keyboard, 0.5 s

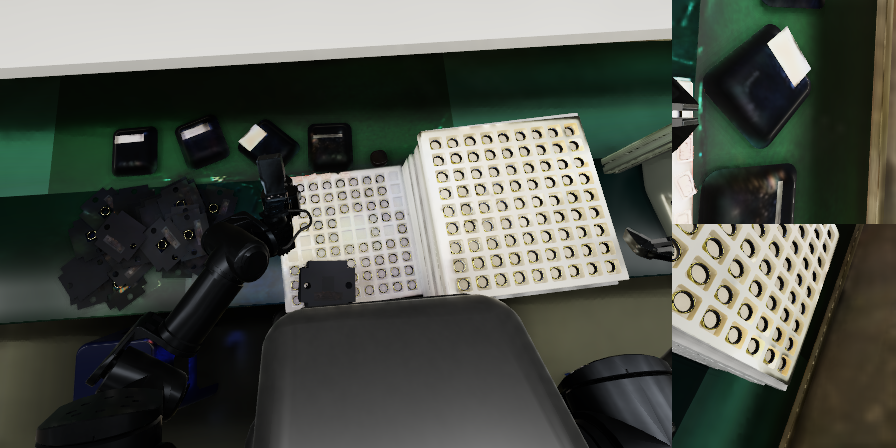R 551 600 150, -43 58 69, 83 -4 55, 107. L -129 804 272, -8 71 70, 99 0 12, 5. Camera 870, 0 98 20, 100 0 0

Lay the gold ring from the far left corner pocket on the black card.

L> a10 r1 s5 z10
